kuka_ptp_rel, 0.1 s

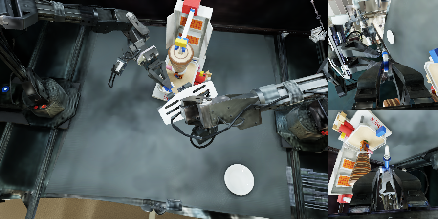R joints 18 15 -10 -38 80 -102, -14 9 218, 55 27 -79, -56 82 -11, 19. L joints 29 6 25 -75 70 -147, 12 34 206, -73 -57 -38, 37 14 -92, 9. Camera -305 21 802, 38 2 -93, 9 -100 1

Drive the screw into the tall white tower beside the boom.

R: PTP_REL {A1 0.43, A2 -0.06, A3 -0.30, A4 -0.04, A5 0.63, A6 0.07}
R: GRIP(20.3)
L: GRIP(0.0)
